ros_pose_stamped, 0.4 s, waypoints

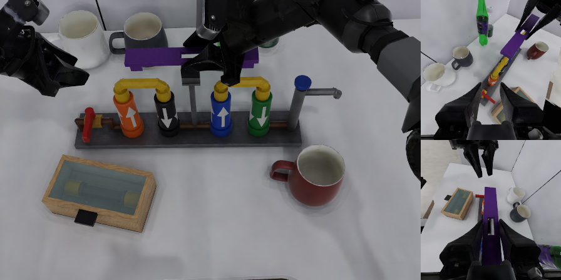R 417 31 226, 9 77 -63, 99 3 17, 30. L 397 215 214, 36 -58 -73, -80 -60 8, 35. Camera -23 -13 719, 50 3 -86, 2 -100 -2
right_pose: {position: {x: 0.4167, y: 0.0314, z: 0.2257}, orientation: {x: -0.604, y: -0.672, z: -0.349, w: 0.248}}
right_gripper: {position: 0.0305}
left_pose: {position: {x: 0.3968, y: 0.2151, z: 0.2142}, orientation: {x: 0.840, y: -0.402, z: 0.308, w: 0.196}}
left_gripper: {position: 0.0351}

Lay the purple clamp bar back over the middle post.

right_pose: {position: {x: 0.4165, y: 0.0356, z: 0.2174}, orientation: {x: -0.604, y: -0.669, z: -0.345, w: 0.261}}
right_gripper: {position: 0.0173}
left_pose: {position: {x: 0.3966, y: 0.2151, z: 0.2140}, orientation: {x: 0.840, y: -0.402, z: 0.307, w: 0.196}}
left_gripper: {position: 0.0359}
